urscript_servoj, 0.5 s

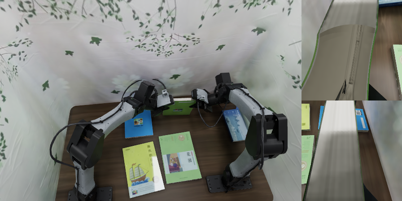R joints -2 98 71 -48 -50 -83, 352 -201 142, 18 76 -62, 98 -11 16, 14. L joints -39 114 87 -18 27 37, 362 -74 135, 20 -74 -64, -98 -12 -17, 18. Camera -87 30 919, 53 -3 -85, -9 -100 -2
servoj([-0.0281, 1.7133, 1.2379, -0.8386, -0.8683, -1.4441]) # right
rq_move(217) # right
servoj([-0.6824, 1.9954, 1.5106, -0.3093, 0.4682, 0.6449]) # left
rq_move(209) # left

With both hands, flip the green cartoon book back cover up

servoj([-0.0253, 1.7111, 1.2565, -0.8370, -0.8936, -1.4290]) # right
rq_move(232) # right
servoj([-0.6888, 1.9749, 1.5157, -0.3077, 0.4898, 0.6355]) # left
rq_move(224) # left
